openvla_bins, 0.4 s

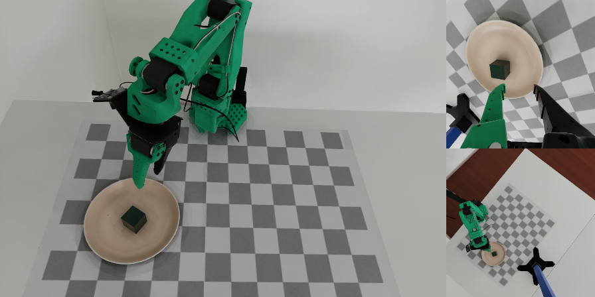R -104 37 467, -19 75 63, 49 -49 72, 31. Camera 469, 7 -61 -79

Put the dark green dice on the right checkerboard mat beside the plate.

119 142 119 153 142 120 92
